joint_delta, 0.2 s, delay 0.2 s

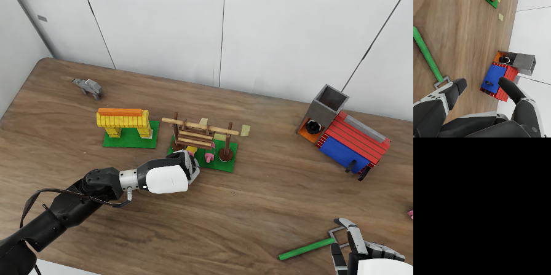R joints 24 -30 6 -42 -62 15 -6, 328 -259 174, 73 19 -65, 64 15 76, 44, tips -10 123 180, -8 188 174, -12 129 110, -34 125 105, -51 127 109. L joints -24 31 -38 12 128 -3 39, 489 81 42, 87 -8 -49, -13 -99 -7, 7, tips 49 143 167, 45 171 161, 41 132 105, 62 129 97, 78 128 96. Camera 169 -42 764, 46 10 -88, 22 -98 0

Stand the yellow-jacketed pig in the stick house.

R500500500500500500500507t500500500i500500500 L487488499543499518530493t500500500i500500500m500500500r500500500l500500500
